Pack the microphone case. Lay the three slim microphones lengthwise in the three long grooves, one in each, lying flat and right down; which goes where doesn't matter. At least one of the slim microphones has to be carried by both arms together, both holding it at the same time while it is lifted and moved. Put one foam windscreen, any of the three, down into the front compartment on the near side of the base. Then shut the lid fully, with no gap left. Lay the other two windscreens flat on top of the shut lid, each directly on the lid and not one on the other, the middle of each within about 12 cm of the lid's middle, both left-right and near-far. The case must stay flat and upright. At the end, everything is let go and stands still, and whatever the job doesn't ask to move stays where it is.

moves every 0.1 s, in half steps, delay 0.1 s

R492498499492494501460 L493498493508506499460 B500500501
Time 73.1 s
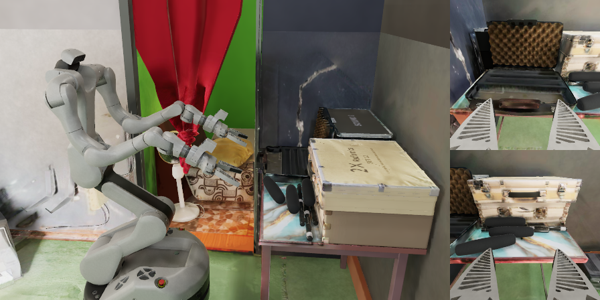C521 R516683641590544492491499400119e361660665 L527679756591540492491499400119e372659781 E500530

R486498497484490503460 L487500487514512499460
R475498492472484506460 L476500482526518500460
R469498489465478509460 L470502479534524499471
R464498481459474510460 L466502477540528498479
R462496477455472510484 L464502481544530498500
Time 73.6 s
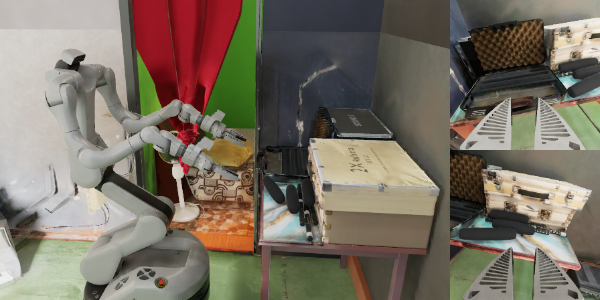C521 R511682641589546495506479402035e358661654 L522679749590541485476518405046e372657789 E500530

R462496477455472510500 L466500479544530498500
R462496477455472510500 L468498483544530498500
R464494477453472510500 L470494483544530496500
R466490477453472510500 L473490484544530496500
R466488475455472510500 L472492480544532498500
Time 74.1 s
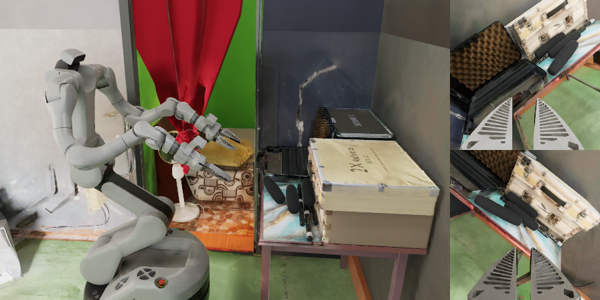C521 R501682638584554499533446423026e352657630 L512680741585548477452551429044e376649804 E500530

R466486475455472510500 L472488480542532496500
R463486473455470510500 L470486479542530496500
R461486471455470510500 L467486473542532498500
R455490468457470514500 L463484467540532498500
R451490464457470518500 L461482465538532499500
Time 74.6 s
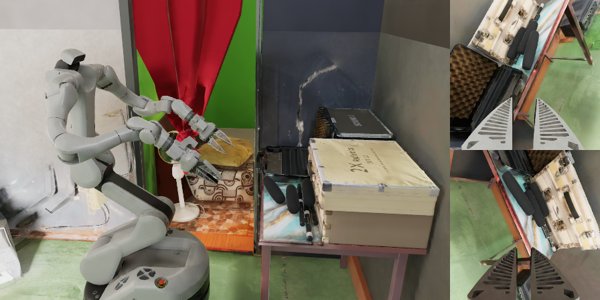C521 R491682632578562498556428459026e348643609 L502682731576558472435570469044e385634813 E500530

R441494449462470523500 L443488449535532505500
R430496438464472527500 L434488440533530509500
R419508421477480534500 L423490426520522516500
R414518411490488541500 L417490419508514521500
R422516407497496538500e488460481 L417498419500508524500e536490449
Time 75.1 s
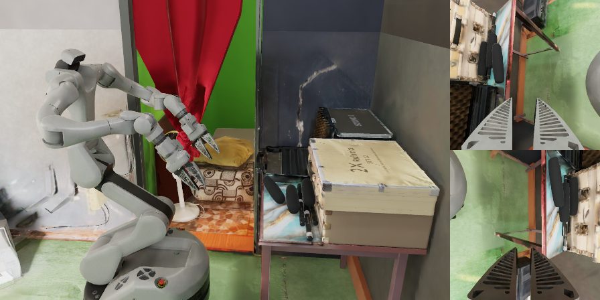C521 R472685619559580497580440493026e344625595 L482685717560574471423564505044e397621810 E500530

R432512412499500534500e497476490 L421502423496506524500e528496451
R441524441500500528500 L439508441496504518500
R462512459502500520500 L454508460497502512500
R482506479501500510500 L476506480499500508500
R497500494 L489502493
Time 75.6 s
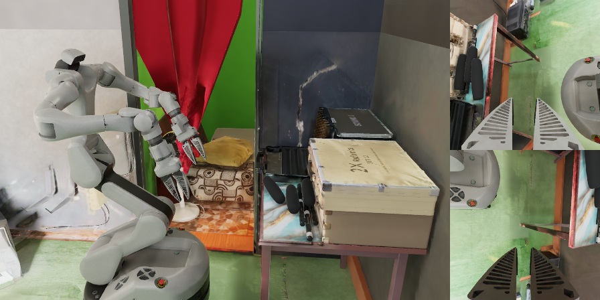C521 R458688602538592497592462494026e343619592 L467686703547582467415551507044e403619801 E500530

R498502504
R498502504 L496502500
R498502502 L496502500
R498502502 L496502500
hold
hold
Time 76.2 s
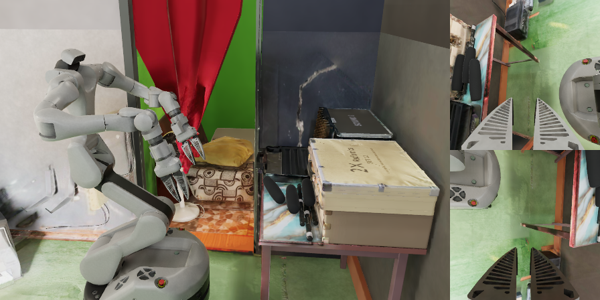C521 R458688602538593497592462494026e344619592 L467686702546583467414550507044e403619800 E500530

B505500500
B510500500
B515500500
B519500500
B521500500
B522500500
B522500500
B523500500
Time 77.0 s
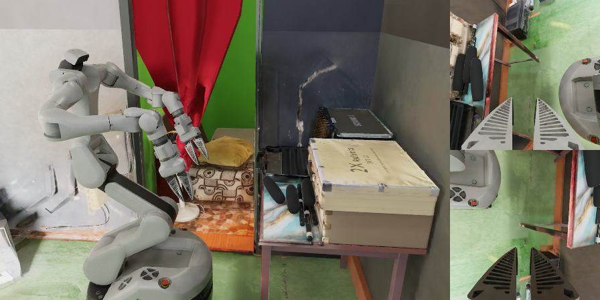C521 R463688602538593497592462494026e348619592 L471686702546583467414550507044e408619799 E500530

B523500500
B523500500
B523500499
B523500499
B522500500
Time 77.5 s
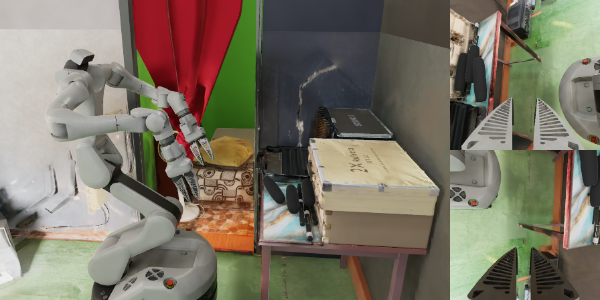C521 R469688601538593497592462494026e355619591 L478686701546583467414550507044e414619799 E500530

B522500500
B522500500
B522500500
B523500500
B523500500
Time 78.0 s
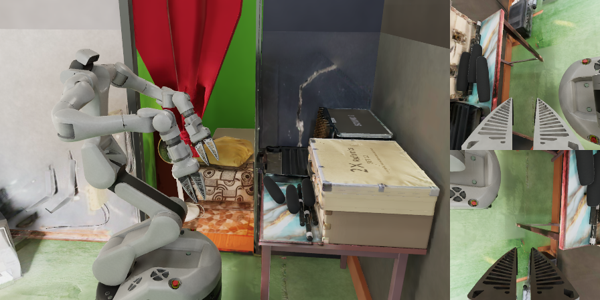C521 R476688601538593497592462494026e361619591 L484686701546583467414550507044e421619798 E500530

B523500499
B523500499
B523500500
B523500500
B523500500
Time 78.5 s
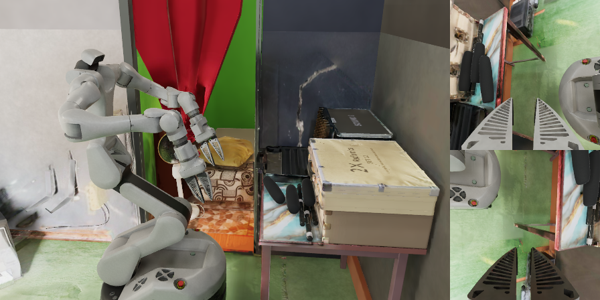C521 R482688600538593497592462494026e367619590 L490686700546583467414550507044e427619798 E500530

B522500500
B522500500
B522500499
B522500499
B523500500
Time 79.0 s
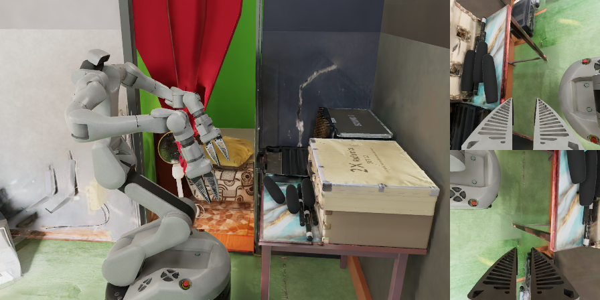C521 R488688599538593497592462494026e374619590 L497686699545583467414550507044e433619797 E500530

B523500500
B523500499
B523500499
B523500500
B523500500
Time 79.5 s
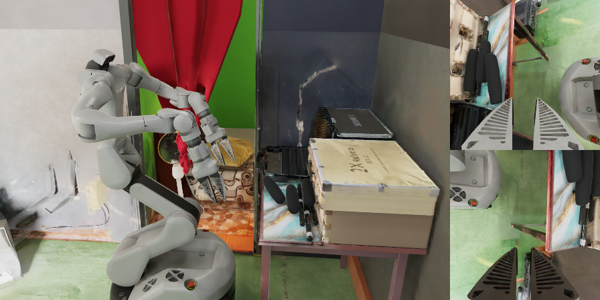C521 R495688599538593497592462494026e380619589 L503686699545583467414550507044e440619797 E500530

B522500499
B522500499
B522500500
B522500500
B523500500
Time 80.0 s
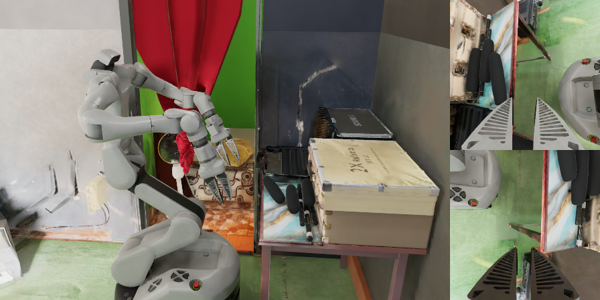C521 R501688598538593497592462494026e386619589 L509686698545583467414550507044e446619796 E500530

B523500500
B523500499
B523500499
B523500499
B523500500
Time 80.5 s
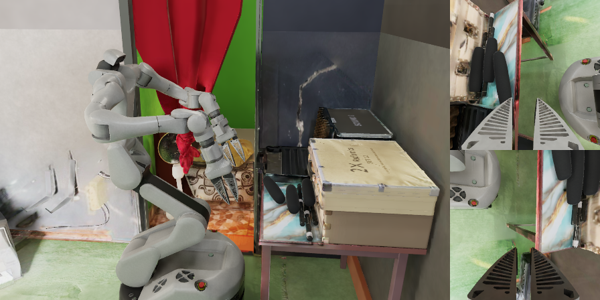C521 R507688598538593497592462494026e393619588 L516686698545583467414550507044e453619795 E500530

B523500500
B522500500
B522500500
B522500499
B522500499
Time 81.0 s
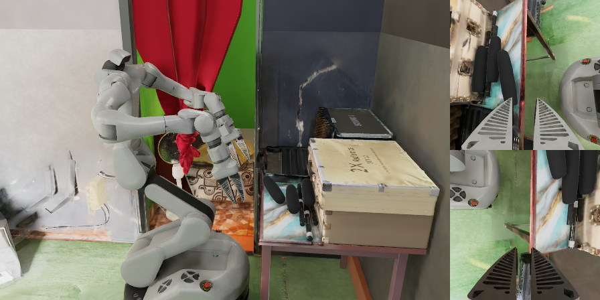C521 R513688597538593497592462494026e399619588 L522686697545583467414550507044e459619795 E500530

B523500500
B523500500
B523500499
B523500499
B523500500
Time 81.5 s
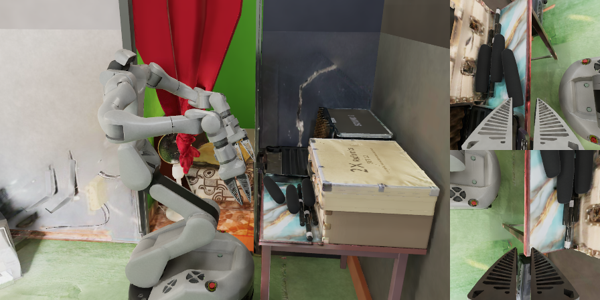C521 R520688596538593497592462494026e405619587 L528686696545583467414550507044e466619794 E500530

B523500500
B523500499
B522500499
B522500500
B522500500
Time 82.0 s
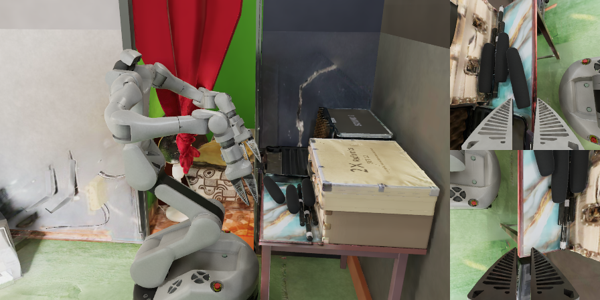C521 R526688596538593497592462493026e411619587 L535686696545583467414550507044e472619794 E500530

B522500500
B523500499
B523500500
B523500500
B523500499
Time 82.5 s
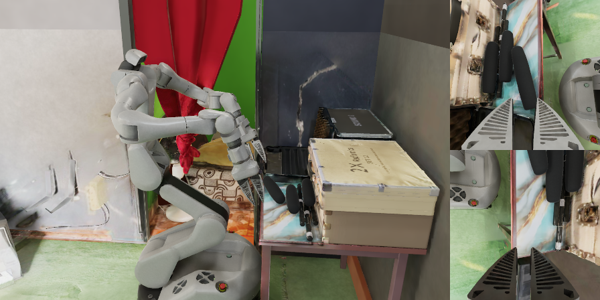C521 R532688595538593497592462493026e418619586 L541686695545583467414550507044e478619793 E500530

B523500499
B523500500
B523500500
B522500500
B522500500
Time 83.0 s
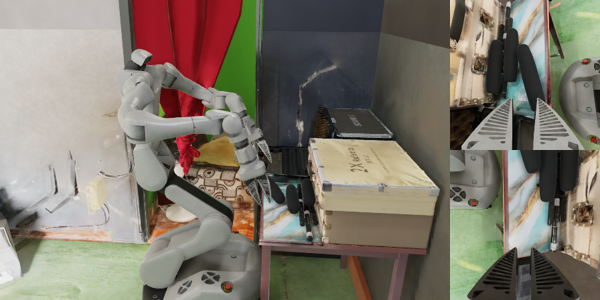C521 R539688595538593497592462493026e424619586 L548686695545583467414550508044e485619793 E500530

B522499499
B522499499
B523499499
B523499500
B523499500
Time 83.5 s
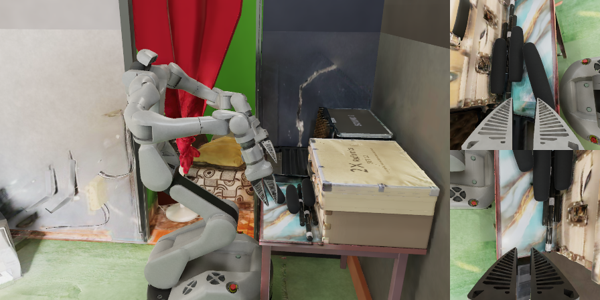C521 R545688594538593497592462493026e430619585 L554686694545583467414550508044e491619792 E500530

B523499500
B523499500
B523499500
B523499499
B522499499
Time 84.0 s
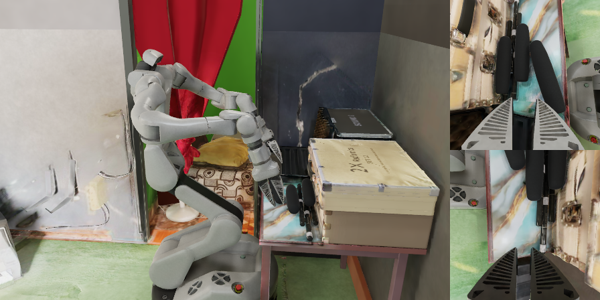C521 R551688593538593497592462493026e437619585 L560686693545583467414550508044e498619791 E500530

B522499500
B522499500
B522499499
B523499499
B523499500
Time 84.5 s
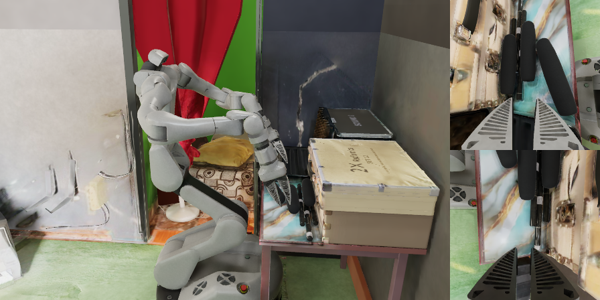C521 R557688593538593497592462493026e443619584 L566686693545583467414550508044e504619791 E500530

B523499500
B523499500
B523499500
B523499500
B523499499
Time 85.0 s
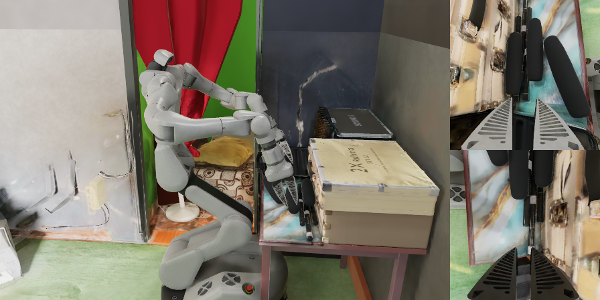C521 R564688592538593497592462493026e449619584 L573686692545583467414550508044e510619790 E500530

B518499500
B512499500
B508499500
hold
hold
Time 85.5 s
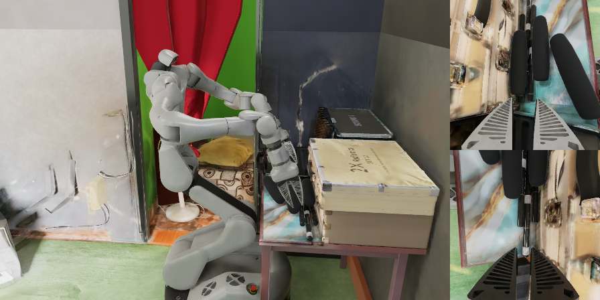C521 R568688592538593497592462493026e453619583 L577686692545583467414550508044e515619789 E500530

hold
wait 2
R510522499 L510512483507496493500
R520542500502502500500 L523524466515492487500
R532564501 L541524444520486476500
R542576500500504498500 L539532430522484474500
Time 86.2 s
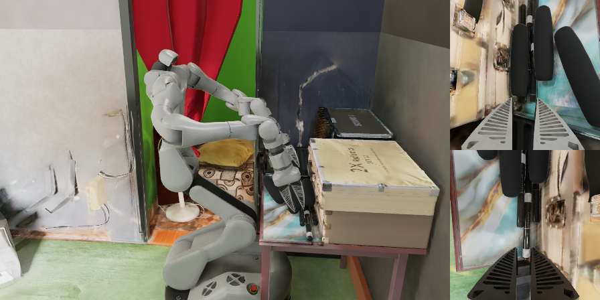C521 R571694591537593497592463492026e456622585 L581689689552582475417555508044e517620779 E500530

R536564502 L522548434522486480500e476562352
R529544505502502500500 L506544439517490486500e474540376
R516520502 L499520464508494495500
R508504501 L493508487
R504498500
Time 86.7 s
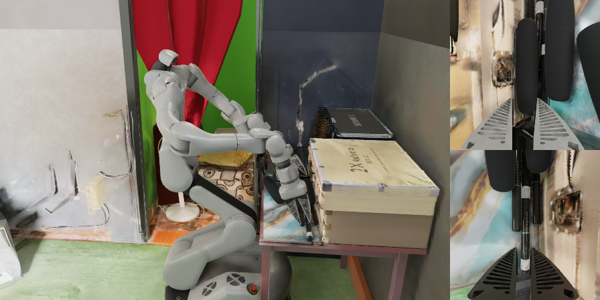C521 R577706591537593496592463490026e461630590 L587696677564576489424565509044e514630754 E500530

hold
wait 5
R506512497 L510518499
R512524497500502498500 L520536498
R514530499 L520542496
R512534499 L516538494
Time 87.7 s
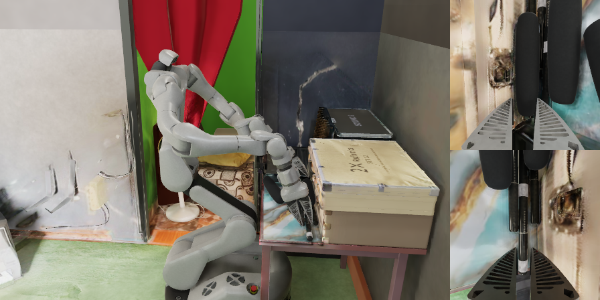C521 R579709591538592496592462490026e462631591 L590700678565576491425565508044e513632753 E500530

R508530501 L514530495
R508522501e510498503 L512524495
R506514501e508492499 L508516495
R510500497 L504510496e488516497
R504498498 L500506496e490514497
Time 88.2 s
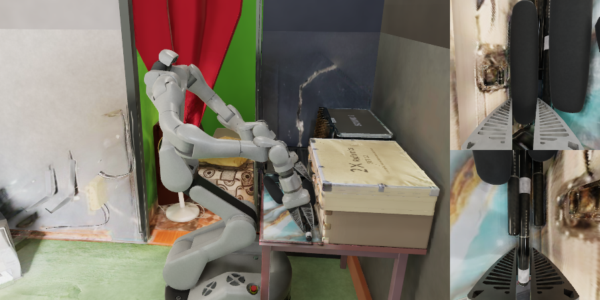C521 R581715590538592496592462490026e464632593 L593705677564576491424565508044e510636752 E500530

L498506496
R500500502500500502473 L502502498500500500486
R500500502500500502473 L502498498500500500486
R500500502500500500482 L502498498500500500492
R498500500500500500482 L502498498500500500492
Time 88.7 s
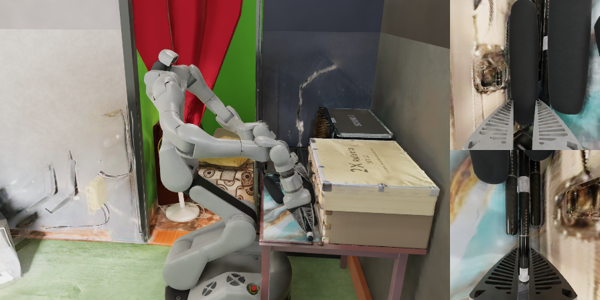C521 R581715590538593496592462490018e465632593 L593706677564576491424564508039e509637752 E500530

R498500500500500500482 L502500498500500500492
hold
hold
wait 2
R500486500 L486474501495504507490
R500472500 L472450503487508511490
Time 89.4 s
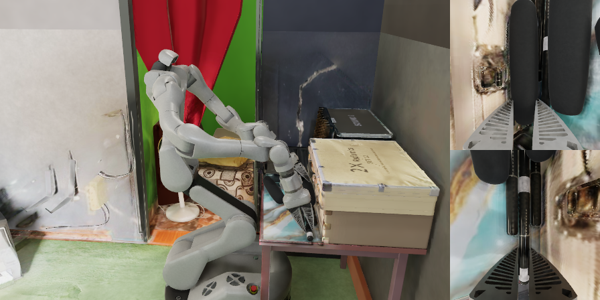C521 R581715591538593495592462490018e464632592 L593706677563577490423564508039e510636753 E500530

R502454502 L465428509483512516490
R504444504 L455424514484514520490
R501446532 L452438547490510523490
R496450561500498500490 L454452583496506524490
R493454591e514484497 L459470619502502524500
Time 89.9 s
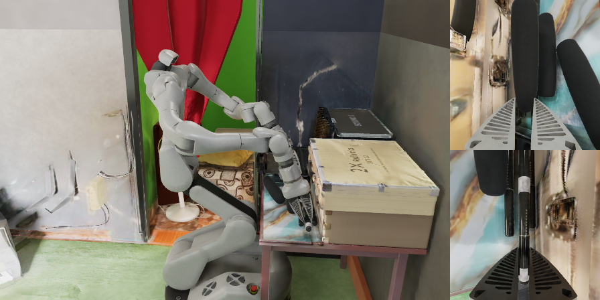C521 R579705595537593496592463490018e465629591 L580692681545585474413549510028e517625771 E500530

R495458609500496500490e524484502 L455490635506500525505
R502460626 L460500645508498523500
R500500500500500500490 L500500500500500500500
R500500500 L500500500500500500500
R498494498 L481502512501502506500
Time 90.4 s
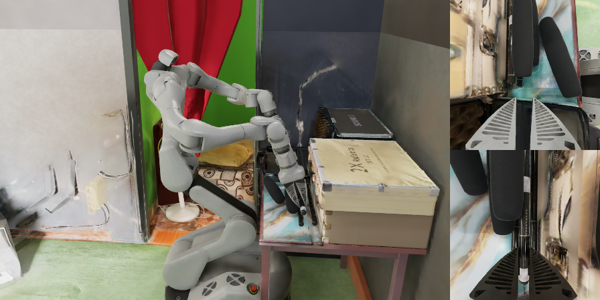C521 R577701612535594497593465491018e468628592 L573689700532592476407536512029e518612790 E500530

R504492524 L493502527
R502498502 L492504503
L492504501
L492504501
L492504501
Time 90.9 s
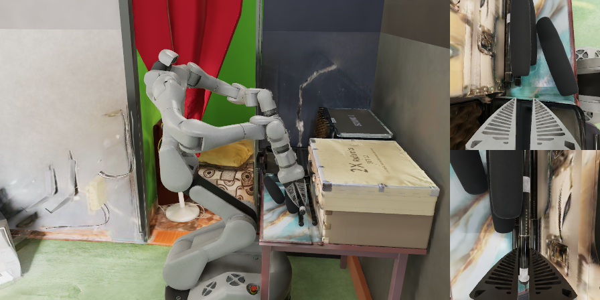C521 R577700613535594496593465491018e468628592 L572689702531592476407535512029e518612791 E500530

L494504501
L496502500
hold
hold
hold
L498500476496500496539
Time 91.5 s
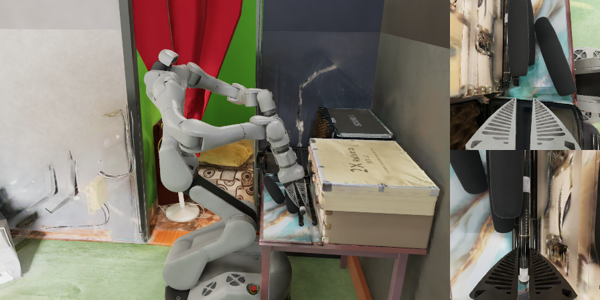C521 R577700613535594496593465491018e468628592 L571690702530592476407534512029e517612790 E500530

L497500450493502491539
L497498414488502483521
L495498390484504480500e505534449
L489500387482504480500e501538448
L489498395484504480500
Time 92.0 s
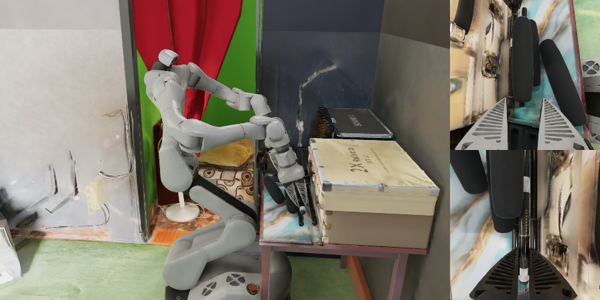C521 R577700613535594496593465491018e468628592 L571689685541585467412546510067e518618784 E500530

L486502419489504487500
L490502445493502491500
L502502476497500494500
L501504492
L506500501
